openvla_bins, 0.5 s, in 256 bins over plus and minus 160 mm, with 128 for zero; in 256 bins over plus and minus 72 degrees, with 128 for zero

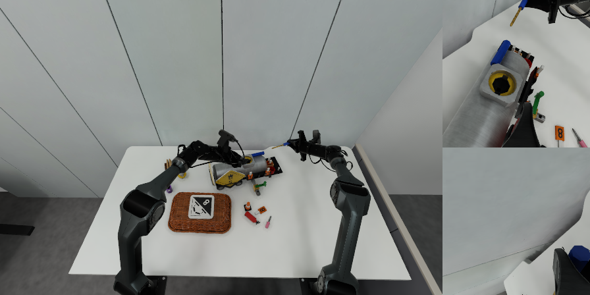R 353 -25 1040, -55 -26 79, 27 85 46, 13. L 77 43 854, 76 14 64, 56 37 -74, 61. Camera 955, -2 -63 -77

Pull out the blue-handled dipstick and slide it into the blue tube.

115 141 131 121 126 134 0 155 121 158 132 132 124 154
